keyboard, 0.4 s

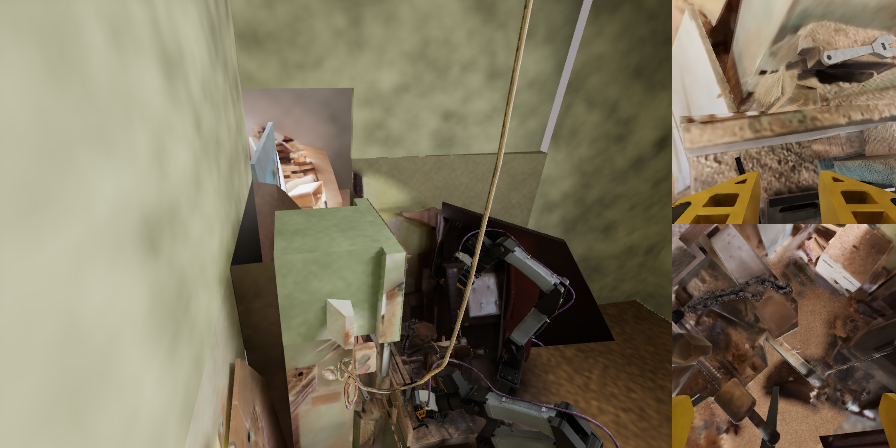R 558 819 1114, -41 86 29, 56 -1 83, 93. L 292 1067 692, -68 68 28, 0 -39 92, 26. Camera 1201, 0 44 90, 100 0 0

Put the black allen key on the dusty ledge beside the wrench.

L> d13 f41 w24 k8 q9 l1 x1
